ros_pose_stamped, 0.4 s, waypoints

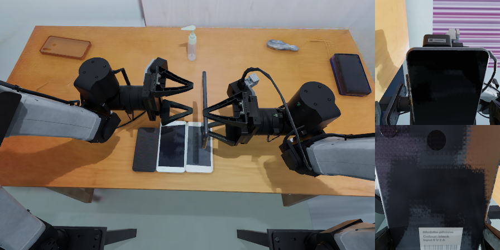R 241 -42 172, 0 100 0, 1 0 -100, 74. L 302 4 159, -1 -100 1, 3 1 100, 94. Camera 49 -1 554, 43 0 -90, 1 -100 0
right_pose: {position: {x: 0.2407, y: -0.0422, z: 0.1723}, orientation: {x: -0.707, y: -0.003, z: -0.001, w: 0.708}}
right_gripper: {position: 0.0742}
left_pose: {position: {x: 0.3022, y: 0.0038, z: 0.1592}, orientation: {x: 0.705, y: 0.008, z: -0.016, w: 0.709}}
left_gripper: {position: 0.0942}

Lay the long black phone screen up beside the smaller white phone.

right_pose: {position: {x: 0.2423, y: -0.0408, z: 0.1688}, orientation: {x: -0.709, y: 0.006, z: 0.001, w: 0.705}}
right_gripper: {position: 0.0594}
left_pose: {position: {x: 0.2873, y: -0.0282, z: 0.1632}, orientation: {x: 0.701, y: 0.010, z: -0.010, w: 0.713}}
left_gripper: {position: 0.0951}
